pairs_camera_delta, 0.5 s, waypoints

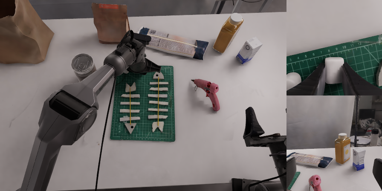R 314 42 543, -7 -88 46, 99 -3 10, 100. L -12 -99 845, 9 15 99, 96 24 -12, 18. Camera 744, 0 -42 -91

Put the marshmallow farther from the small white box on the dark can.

L: position x=-5 y=-10 z=-21 rotation rx=+0.2 ry=-0.5 rz=+0.3 grip=-1
